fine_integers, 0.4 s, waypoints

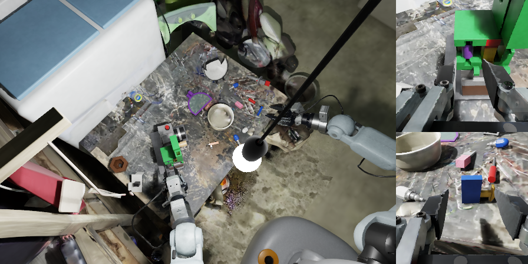R 451 -548 56, 92 11 -38, 7 -99 -12, 49. L 672 -79 149, 66 -56 -50, -66 -75 -4, 27. Camera 483 17 1099, 17 -28 -94, -85 -53 0
45063,-54794,5591,-24974,159,-16633,4880,67230,-7912,14893,23021,-9049,13489,2720

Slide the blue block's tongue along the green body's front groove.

48176,-54522,4195,-25136,31,-16648,4934,67223,-7915,14899,23028,-9043,13495,2767
